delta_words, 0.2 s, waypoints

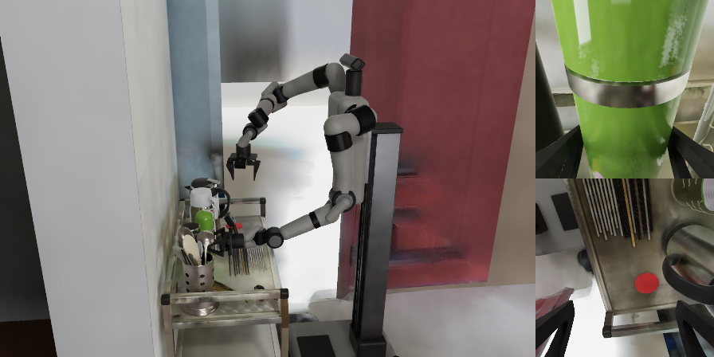R -94 665 1831, 0 100 1, -100 0 8, 80. L -219 841 1621, -100 7 0, 0 0 100, 65. Camera 957, 0 34 94, 100 0 0

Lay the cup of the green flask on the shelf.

R left 3 up 10 near 31 cw 2 tipright 1 close 1 L left 1 up 11 near 1 tipaway 0 close 41
